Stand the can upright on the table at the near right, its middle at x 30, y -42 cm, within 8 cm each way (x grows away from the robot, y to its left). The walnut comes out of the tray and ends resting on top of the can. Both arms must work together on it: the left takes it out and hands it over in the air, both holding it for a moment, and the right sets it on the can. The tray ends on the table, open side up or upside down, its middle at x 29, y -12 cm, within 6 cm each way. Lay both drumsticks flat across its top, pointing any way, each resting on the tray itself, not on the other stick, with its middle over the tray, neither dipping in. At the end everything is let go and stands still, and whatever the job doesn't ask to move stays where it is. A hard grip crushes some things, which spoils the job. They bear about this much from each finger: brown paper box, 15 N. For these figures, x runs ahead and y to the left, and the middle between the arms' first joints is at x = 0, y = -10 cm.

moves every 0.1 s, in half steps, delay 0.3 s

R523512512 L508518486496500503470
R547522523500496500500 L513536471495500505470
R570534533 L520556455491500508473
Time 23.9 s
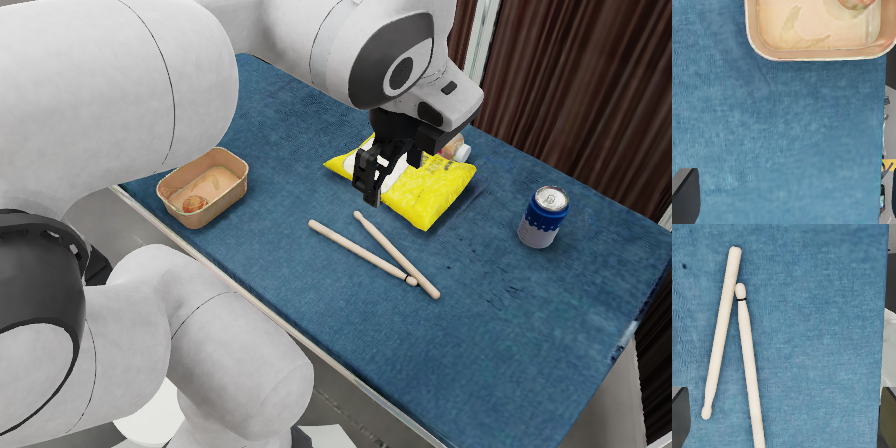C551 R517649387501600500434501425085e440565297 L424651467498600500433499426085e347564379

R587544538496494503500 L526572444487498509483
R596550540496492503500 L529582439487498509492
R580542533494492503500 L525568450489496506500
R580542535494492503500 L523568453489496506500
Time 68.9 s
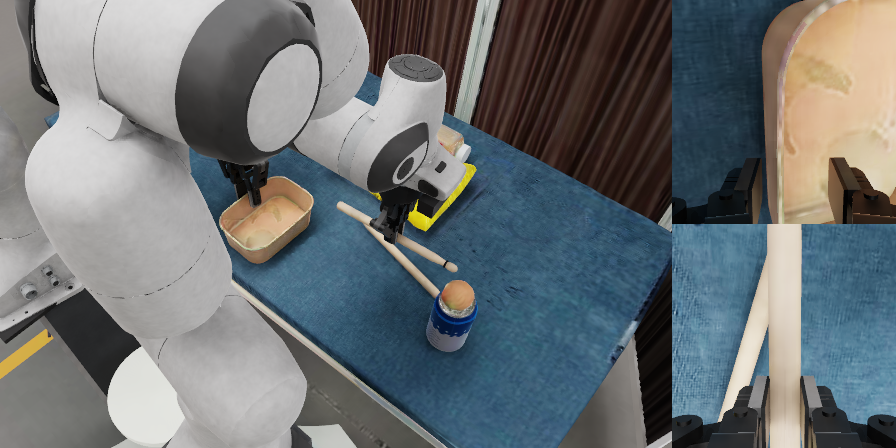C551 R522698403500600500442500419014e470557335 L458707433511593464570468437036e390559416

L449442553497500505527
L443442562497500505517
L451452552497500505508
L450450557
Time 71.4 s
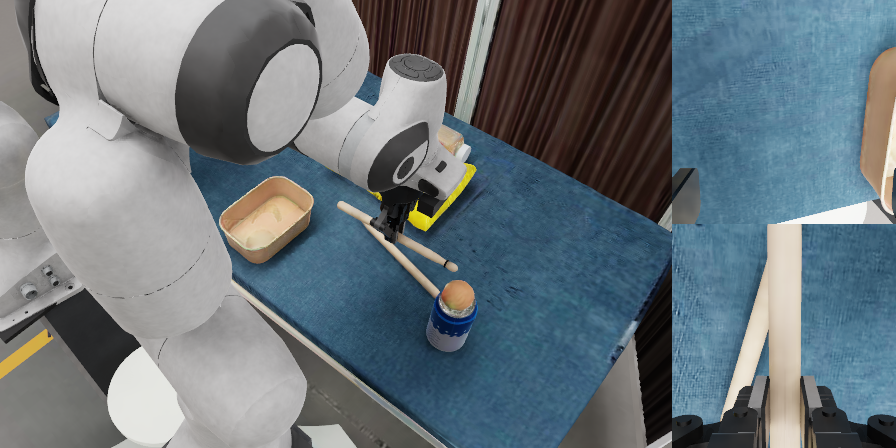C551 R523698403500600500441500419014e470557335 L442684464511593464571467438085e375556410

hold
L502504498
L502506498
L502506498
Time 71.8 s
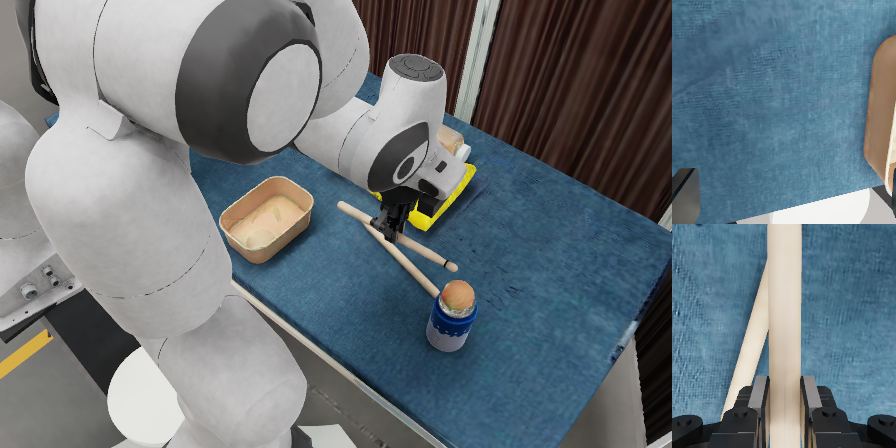C551 R523698403500600500441500419014e470557335 L440682464510592463571467438085e374556409

L502506498
L502506498
L502506498
L502506498
L502504498
L502504500
L502504500
L504502499
hold
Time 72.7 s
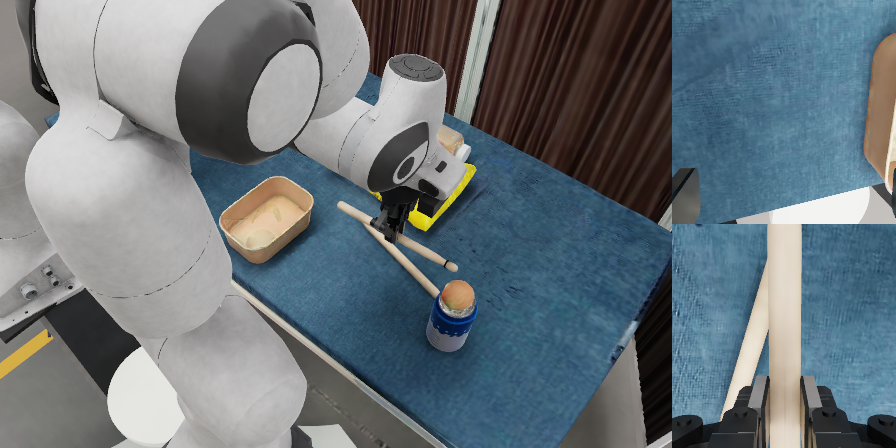C551 R523698403500600500441500419014e470557335 L439682464510592463571467437085e374556409

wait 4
R471498508
R443498513500502500490
R414498521
R396498522502504500490
R388496520
R410492509504506497490
R416490506504506497490
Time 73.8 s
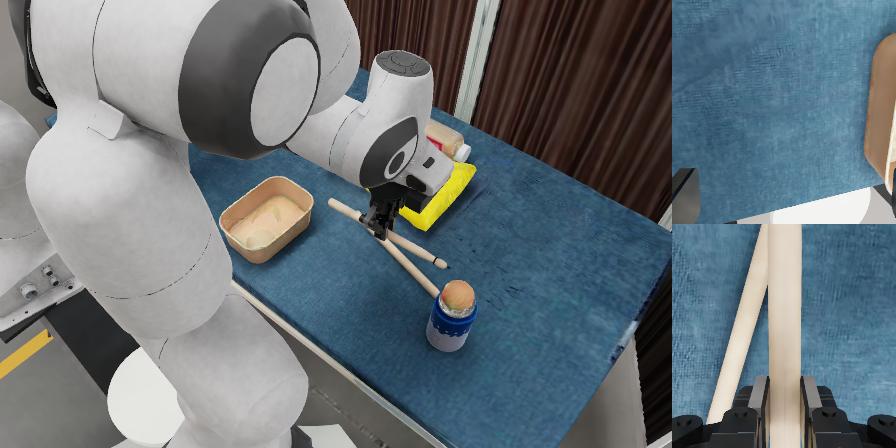C551 R517698406499600499441499419014e469557336 L440683464510592463571467437085e374556409

R416488506504508497490
R406488510506508497490
R420490506506506499490
R416490506504506499490
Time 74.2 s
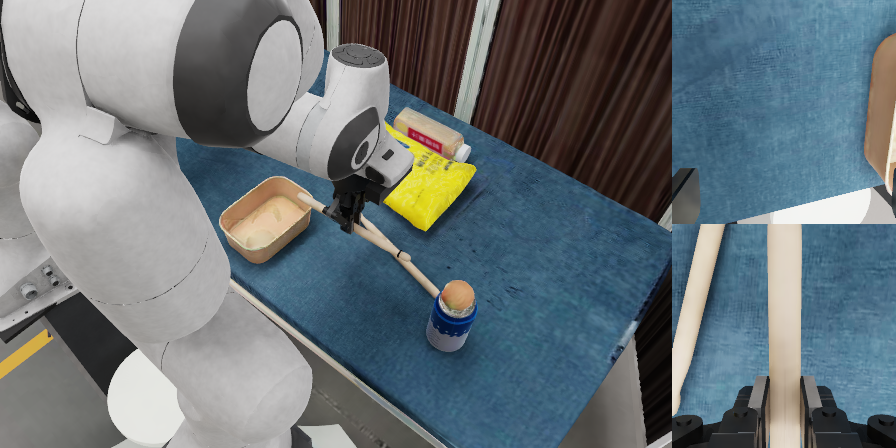C551 R503699410499600498440498420014e465557335 L440683464510592463571467437085e374556409

R416490506504506497490
R408492508504508497490
R422492505504506497490
R419492504504506499490
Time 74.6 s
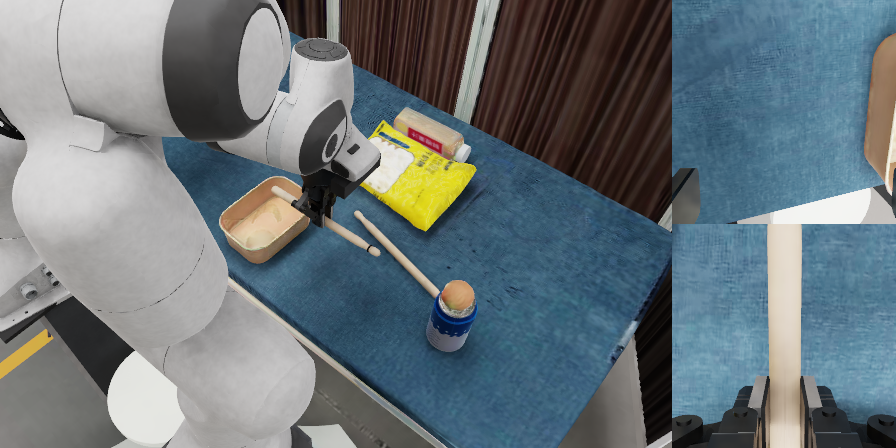C551 R491698413499600498438498422014e462557334 L440683464510592463571467437085e374556409

R420492506504506499490
R410492507504508499490
R426492506504506499490
R427508510504506499490
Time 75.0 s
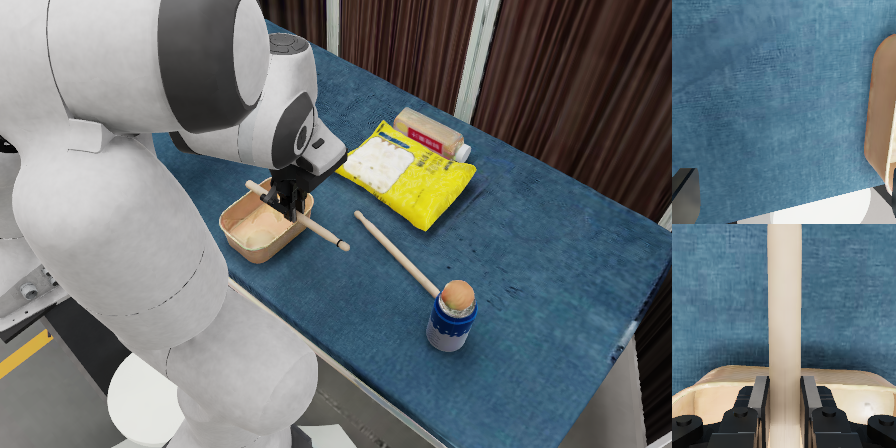C551 R480698415500600498437498423014e460557334 L440683464510592463571467437085e374556409

R429524512504506499490
R443526511504506499490
R461532510
R479534508
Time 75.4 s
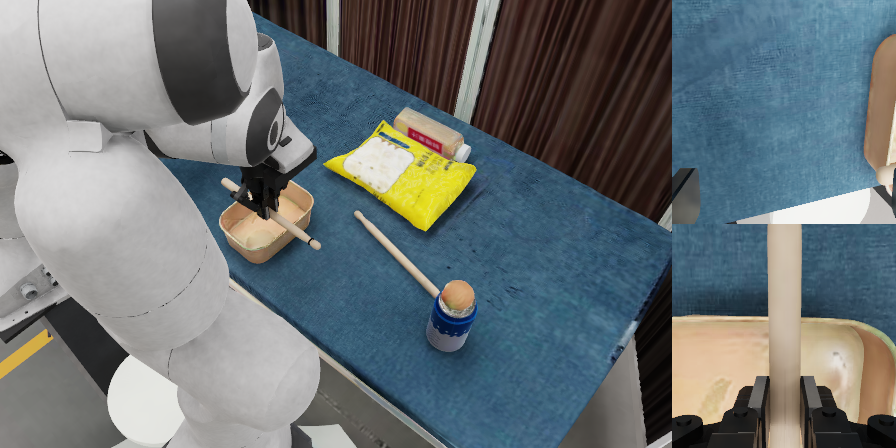C551 R468699417500600498435499424014e458557334 L440683464510592463571467437085e374556409

R491534508
R497532507
R497524507
R499516506
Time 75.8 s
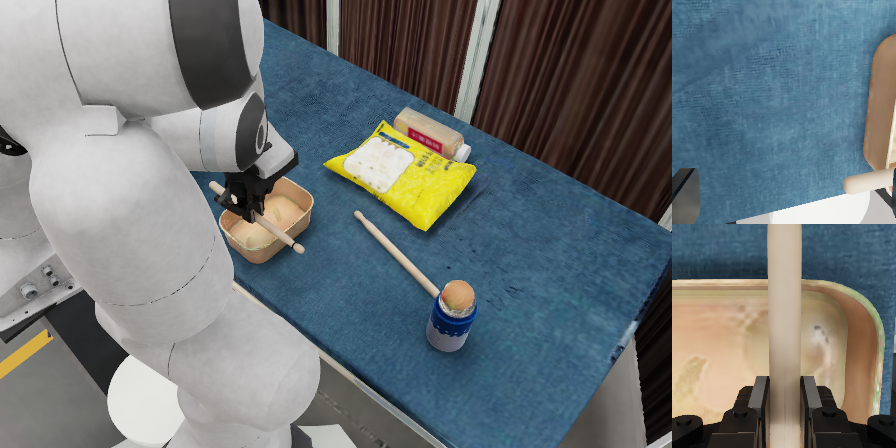C551 R462702417501600498433499425014e458557337 L440683464510592463571467437085e374556409

R497508507
R499504506
R499504504504500501520
R499504504504500501520
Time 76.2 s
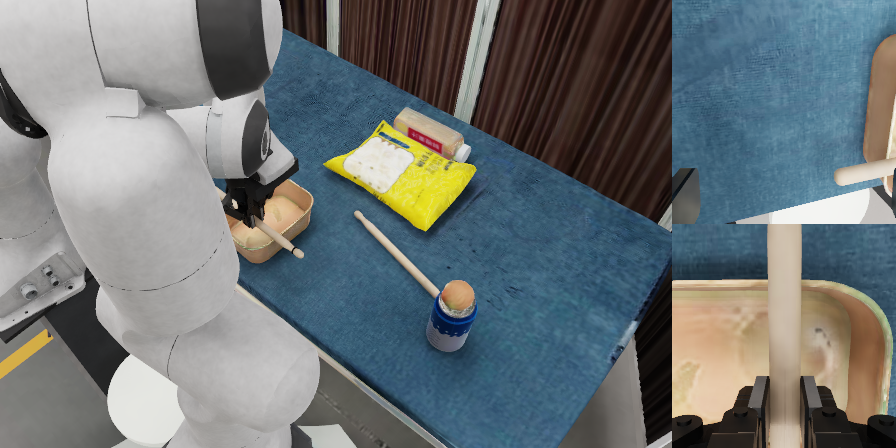C551 R462705417500600498433499426014e461558341 L440683464510592463571467438085e374556409

R500504502504500501520
R500504498502500500512
R499502496
R501502496
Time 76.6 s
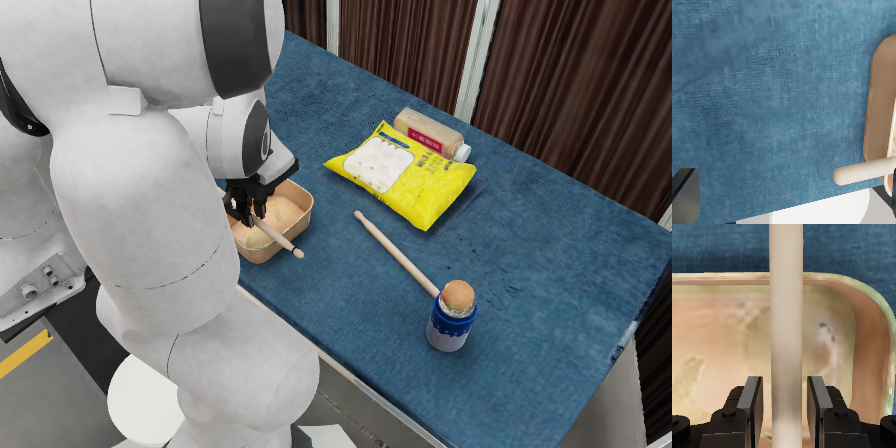C551 R462706418500600499433499426026e461558342 L440683464510592463571467438085e374556409

R501500496
hold
hold
hold
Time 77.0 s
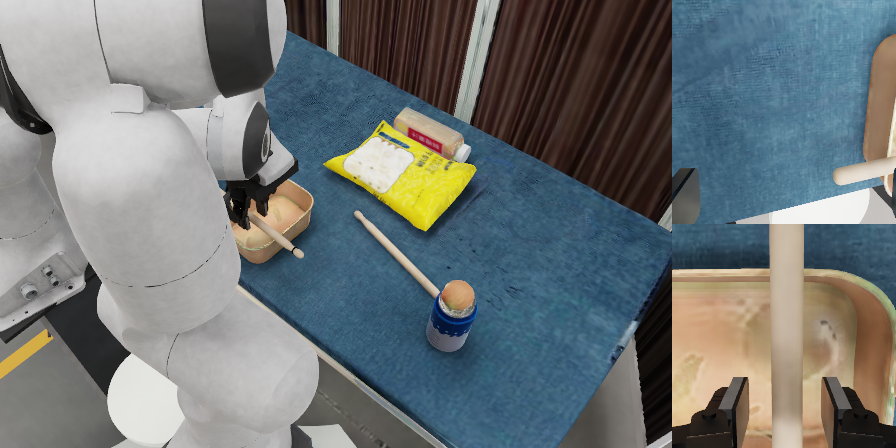C551 R461706418500600500433500426034e461558342 L440683464510592463571467438085e374556409

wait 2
R502470500
R502442500
R527430495
R551424492500502500500
R565430489
R579452485500504502500
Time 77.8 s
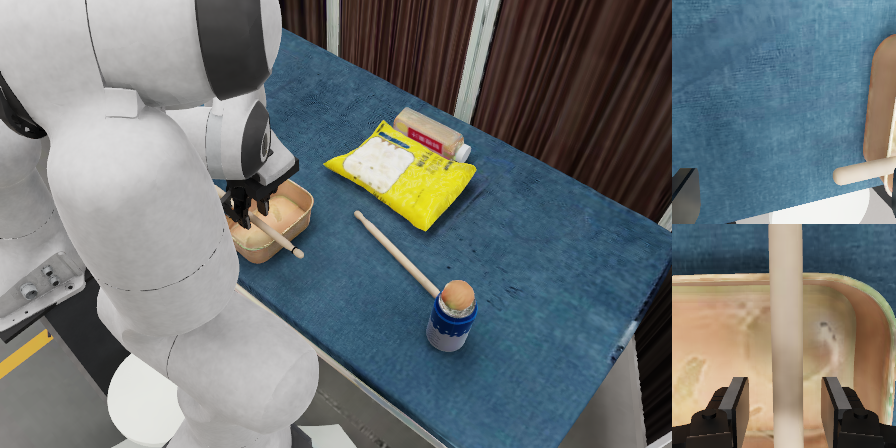C551 R462704418500600500432500427034e460558340 L440683464510592463571467438085e374556409

R584474482498504502500
R589490476499506504500
R567498479497502505500
R571500480497502505500
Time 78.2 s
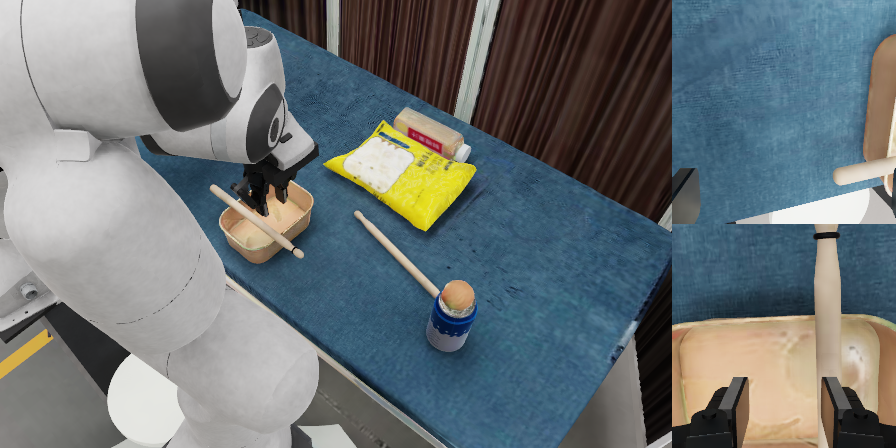C551 R472696418502600501430502429034e456557332 L440683464510592463571467438085e374556409

R574500483497502505500
R587502485496502503500
R569504489
R571506490497500505500
